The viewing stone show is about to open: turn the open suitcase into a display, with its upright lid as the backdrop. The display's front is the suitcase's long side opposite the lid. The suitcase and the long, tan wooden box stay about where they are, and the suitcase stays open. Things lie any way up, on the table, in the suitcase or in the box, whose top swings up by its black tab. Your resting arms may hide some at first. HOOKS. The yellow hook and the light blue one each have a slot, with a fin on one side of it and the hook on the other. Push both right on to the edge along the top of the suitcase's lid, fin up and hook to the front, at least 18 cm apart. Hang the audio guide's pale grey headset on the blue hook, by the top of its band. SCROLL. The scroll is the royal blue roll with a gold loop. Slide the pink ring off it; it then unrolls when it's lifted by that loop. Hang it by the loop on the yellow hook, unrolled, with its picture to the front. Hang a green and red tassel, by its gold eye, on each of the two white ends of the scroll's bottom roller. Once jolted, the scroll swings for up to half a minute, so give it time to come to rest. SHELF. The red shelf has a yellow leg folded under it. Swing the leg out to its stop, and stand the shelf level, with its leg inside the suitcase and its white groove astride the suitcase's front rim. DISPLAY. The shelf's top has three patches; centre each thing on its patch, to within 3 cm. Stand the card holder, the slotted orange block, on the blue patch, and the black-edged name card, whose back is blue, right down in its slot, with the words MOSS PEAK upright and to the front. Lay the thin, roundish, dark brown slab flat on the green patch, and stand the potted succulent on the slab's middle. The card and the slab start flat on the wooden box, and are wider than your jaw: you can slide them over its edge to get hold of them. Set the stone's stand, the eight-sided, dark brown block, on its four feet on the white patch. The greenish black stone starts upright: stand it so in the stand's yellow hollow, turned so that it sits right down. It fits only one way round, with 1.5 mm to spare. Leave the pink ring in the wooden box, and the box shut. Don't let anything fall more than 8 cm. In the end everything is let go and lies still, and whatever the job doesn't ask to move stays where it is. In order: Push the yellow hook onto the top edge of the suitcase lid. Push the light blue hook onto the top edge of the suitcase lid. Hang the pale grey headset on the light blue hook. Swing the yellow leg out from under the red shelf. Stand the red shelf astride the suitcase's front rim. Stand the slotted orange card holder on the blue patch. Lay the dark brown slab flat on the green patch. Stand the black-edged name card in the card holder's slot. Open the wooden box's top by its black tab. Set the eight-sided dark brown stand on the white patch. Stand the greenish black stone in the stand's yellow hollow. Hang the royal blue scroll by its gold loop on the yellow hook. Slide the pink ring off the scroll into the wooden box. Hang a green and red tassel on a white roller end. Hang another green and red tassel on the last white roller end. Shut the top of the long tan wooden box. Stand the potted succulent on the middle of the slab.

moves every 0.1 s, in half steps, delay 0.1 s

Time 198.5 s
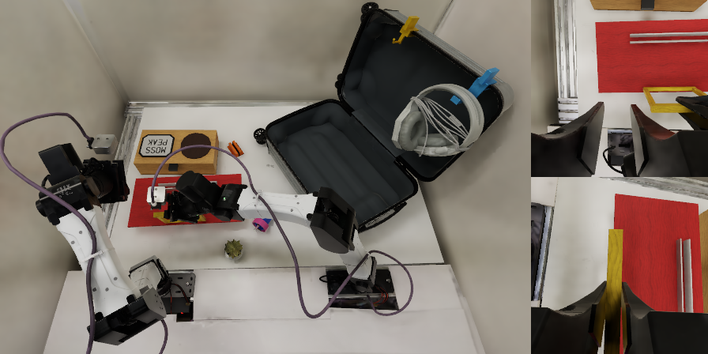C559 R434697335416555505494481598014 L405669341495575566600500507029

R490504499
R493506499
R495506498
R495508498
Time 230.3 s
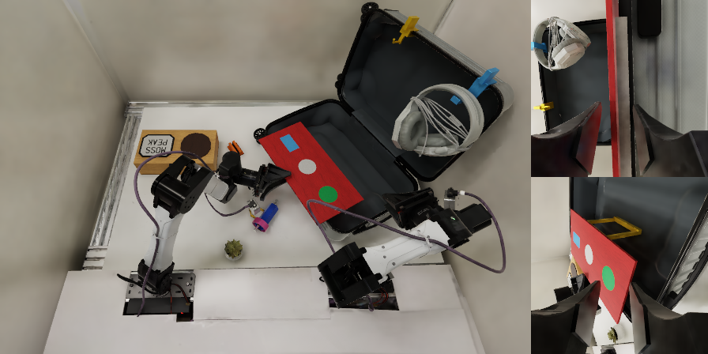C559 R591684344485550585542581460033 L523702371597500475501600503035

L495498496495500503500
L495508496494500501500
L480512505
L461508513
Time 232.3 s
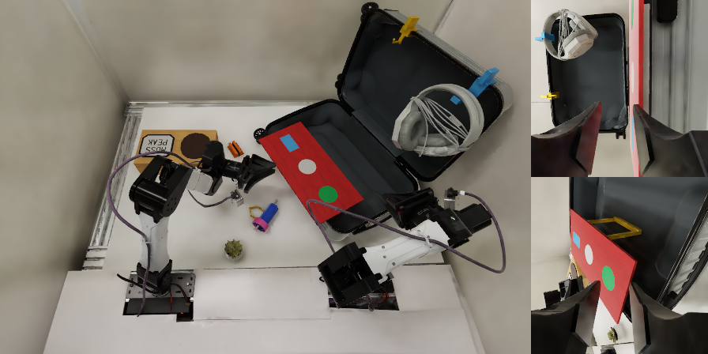C559 R591684344485550585542581460033 L509695374597501475499600500035

L502494503
L502496503
L502496503
L502498503
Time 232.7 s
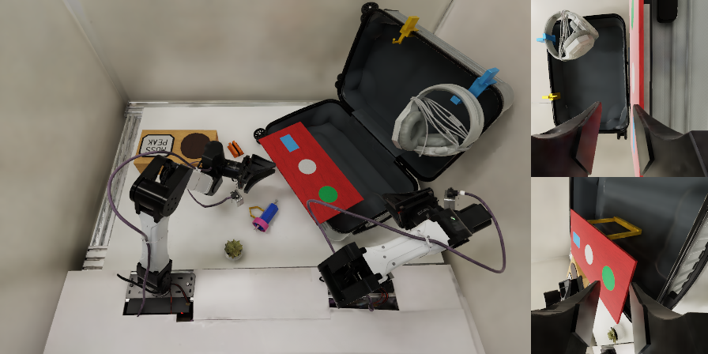C559 R591684344485550585542581460033 L509695374597500475500600501035

hold
hold
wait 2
R492496502502492495500 L490498503490498503500
R484492504502484487500 L480494505481496506500
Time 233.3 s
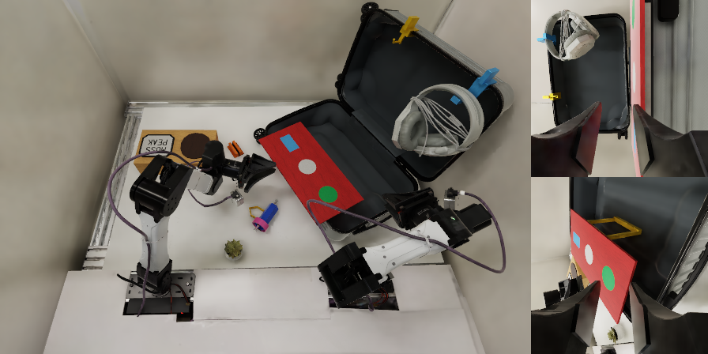C559 R591684344485550585542581460033 L509695374597500475500600501035

R473486509506472478500 L464490509466494510500
R465478511509464472500 L449484508457494513500
R463472512513458465500 L445474504451494514500
R465466511518458462500 L443470498446494514500
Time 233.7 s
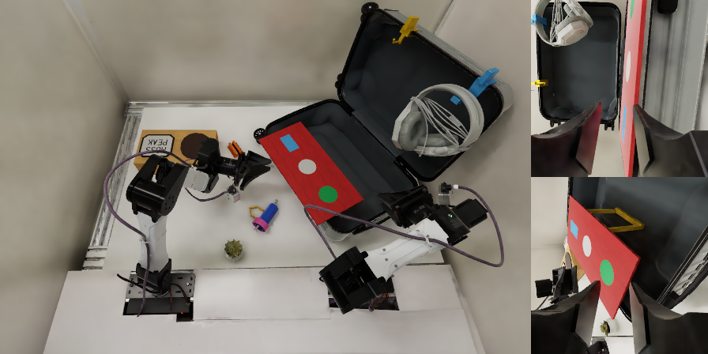C559 R586683345477550584553578468033 L503694379598501480496599485035

R463462512520456461506 L445478492443492514500
R461462513520456463506 L447486491440490516500
R458460515521454465506 L445492492439488514500
R458460515522452467500 L447492491439486514500
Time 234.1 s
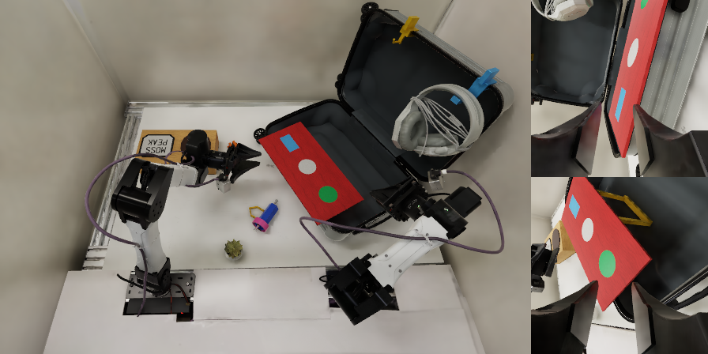C559 R581680346467549581570570486039 L495690381599503486492592462035

R459460516523452468500 L447492491440484511500
R458460519524452470500 L447492491440482511500
R454462524524450473500 L445492492440478511500
R451464528523448476500 L446492494441476510500
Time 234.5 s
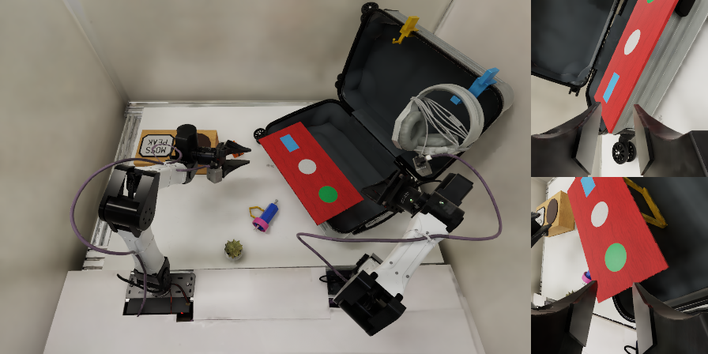C559 R573677348454548575578561509040 L487688383600504494493579439035

R450464533522448478506 L444490495443474509500
R448464538523448480506 L444490495443472509500
R442466544522450483506 L444490495445470508500
R437470547521450484500 L443486493448470509500
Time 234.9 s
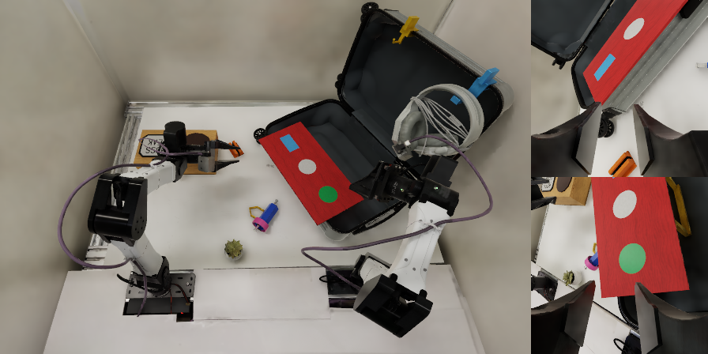C559 R564675352437548561575557533046 L479687384599508506499561421035

R430474551519452485500 L445482492451468507500
R428478555517454486500 L445480492454468508500
R447480548516466488500 L460484490465476506500
R446486547516472488500 L464486488468478504500
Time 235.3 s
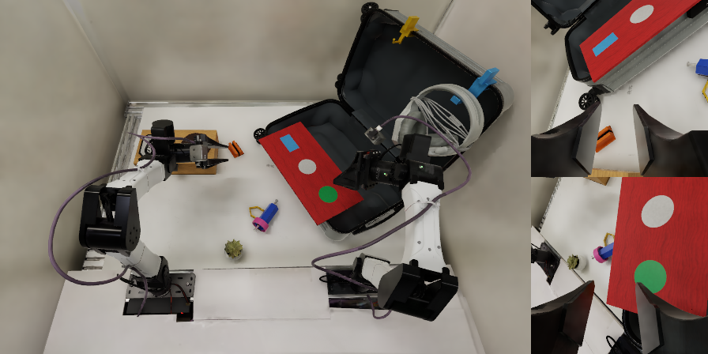C559 R551675357424549543565554553047 L470685384597514518511543410035

R442488547516472488500 L464488488470478503500
R430488547516470488500 L462486485470476503500
R423492551516470491506 L460480486472476504500
R424496552516474491506 L462478485475476505500
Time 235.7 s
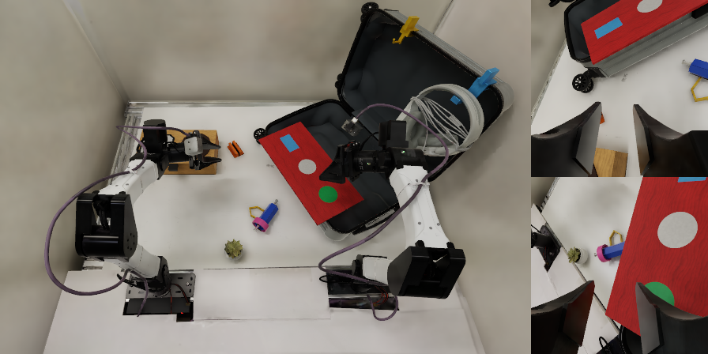C559 R542677361420552531558551564049 L465685383595519526520529406035

R417496552516474491500 L460478486475476505500
R438488544517484493500 L469484485481482504500
R437490543518486495500 L468484484481482504500
R434492542519488494500 L469484481481480504500
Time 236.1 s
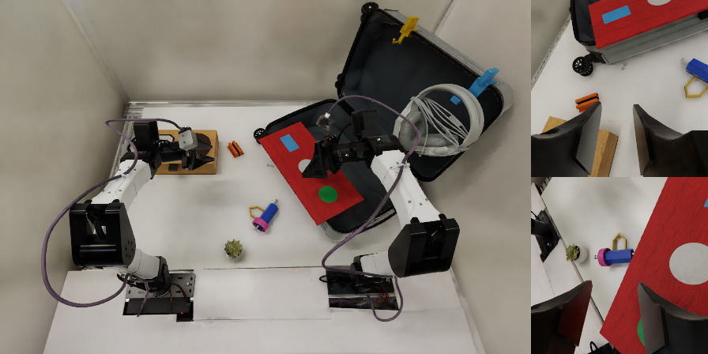C559 R531680365419554521551548571052 L460684383591524533529519406035

R415496546519482494500 L461480480480476505500
R430494539518486495500 L471480484486482503500
R433496540518490495500 L470478483486480503500
R429496540520492495500 L469482481483478503500
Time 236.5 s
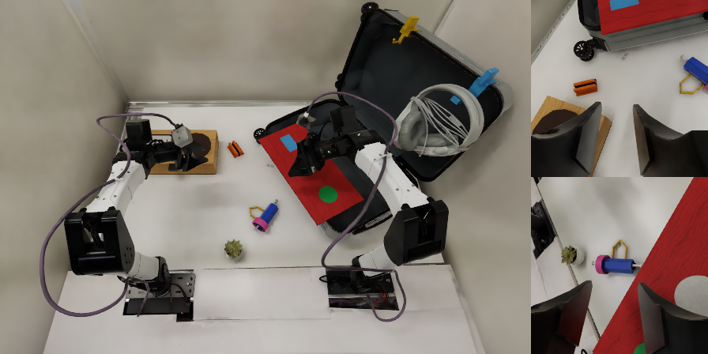C559 R521683368419557515546544577053 L455683381587528540538511408035

R412496543522488494500 L461482476480474505500
R427494537519490496500 L469480481486480503500
R429496540520494495505 L468480479487480505500
R427498541523496496505 L467484478484478504500
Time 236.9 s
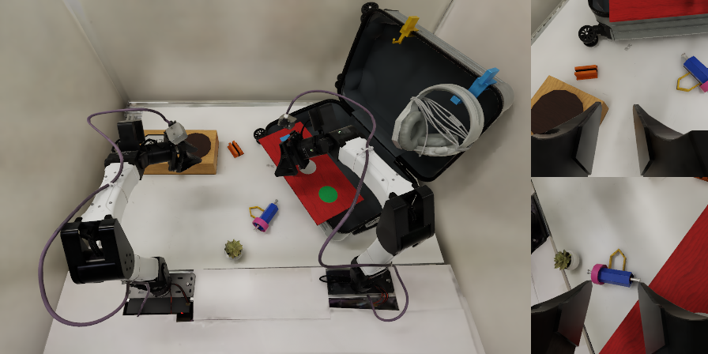C559 R511687371421560511541540582054 L450681380582534546548504412035

R410502544525494495500 L460484474482474505500
R424496536521496497500 L469480478489480504500
R426502540521500497500 L470480476489480504500
R426502544524502498500 L466482473487478505500
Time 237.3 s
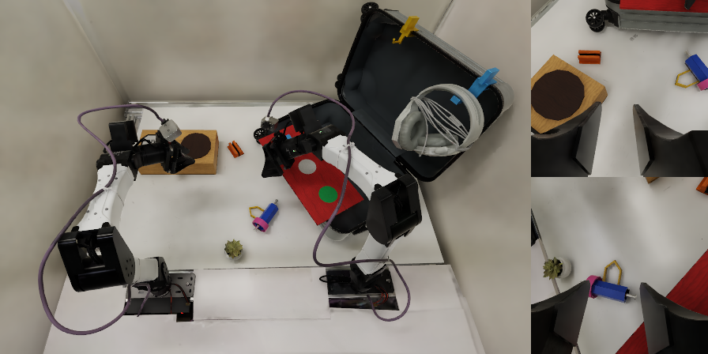C559 R501692373423563509539534586057 L444680378576539552557497418035

R410506549528502496500 L460482470485474506500
R423500539524502498500 L469482474490480506500
R426504544524506498500 L470482471490478506500
R429504549526510497500 L466484469487476505500
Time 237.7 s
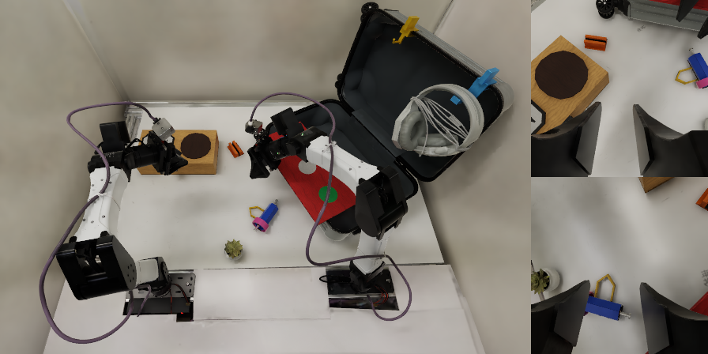C559 R491698375426567511539527588057 L439679375569544557566493425035

R416510559529512498500 L460484465485472506500
R427502546525510500500 L468482472491478505500
R430508551523514501500 L469484469490478506500
R433508561525520500500 L467486466488476507500
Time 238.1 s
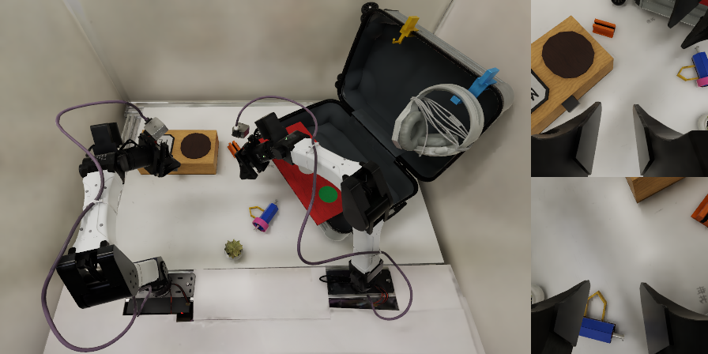C559 R483705379431570517542520589057 L434678371561550562575489435035

R424512573530524499500 L459484461486472508500
R427524578529530498500 L454480455487468510500
R436526582529536498500 L453480449487466510500
R449514584526538501500 L457484453487468510500
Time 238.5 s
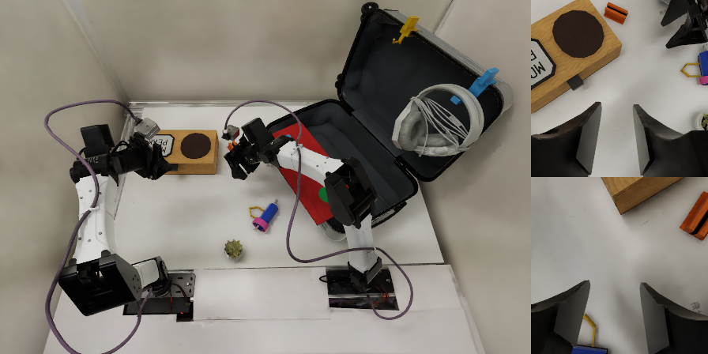C559 R476714386438573528551510585057 L427676367549556566584488448035

R464506594528544505500 L454484448485466511500
R469500600529548507500 L451484442484462512500
R472488585527540510500 L461488451487468510500
R481488589525542511500 L461486447488466511500
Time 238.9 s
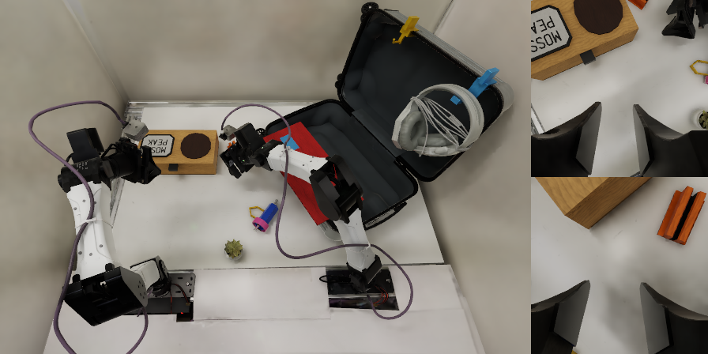C559 R475722397447573543565503576057 L420674360535563570593488464035

R490488593525546511500 L458488441486464512500
R491478586524542514500 L462488448490470510500
R497480589524542514500 L461486447491468512500
R502478584524542514500 L466488448491470512500
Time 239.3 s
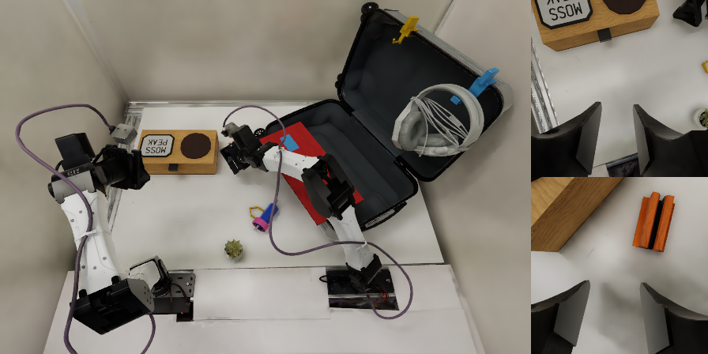C559 R475726404455571554576499565057 L414672354521568570598491480035

R504476588524542514500 L466488448491470512500
R502472577521534513500 L475488459492478509500
R497464559519526512500 L479490463493480508500
R492458543517518513500 L481492467495484507500
